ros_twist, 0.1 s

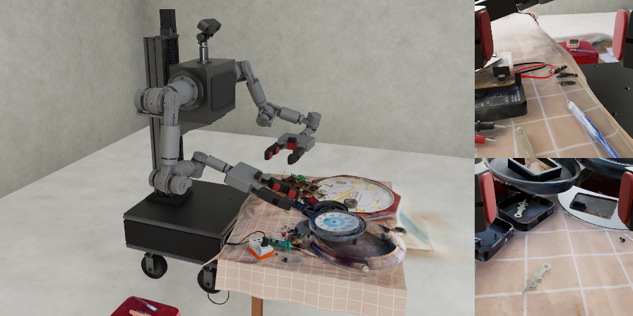R 556 -180 73, 95 -1 -30, 0 -100 4, 106. L 394 162 122, -15 -99 -8, -99 15 -5, 106. Base. Camera 951 -1798 861, -35 87 -34, 93 37 0

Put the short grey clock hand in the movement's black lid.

right_twist: {linear: {x: -0.123, y: 0.044, z: 0.010}, angular: {x: 0.11, y: -0.76, z: -0.14}}
right_gripper: {position: 0.106}
left_twist: {linear: {x: 0.000, y: 0.000, z: 0.000}, angular: {x: 0.00, y: 0.00, z: 0.00}}
left_gripper: {position: 0.106}
cmd_vel: {linear: {x: 0.000, y: 0.000}, angular: {z: 0.00}}
